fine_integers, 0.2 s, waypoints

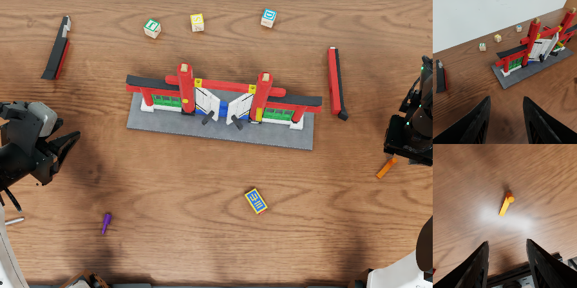R 285 -344 110, -10 -8 -99, -35 -93 11, 44. L 288 293 220, 70 -51 -50, -59 -81 0, 41. Camera 31 37 885, 33 -1 -94, 1 -100 1
28547,-34440,11001,29925,-5528,-1234,4388,28825,29350,21953,23599,-7639,13629,4077

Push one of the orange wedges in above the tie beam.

29605,-36023,10374,30195,-8792,-2214,4514,28830,29326,21978,23598,-7637,13627,4068
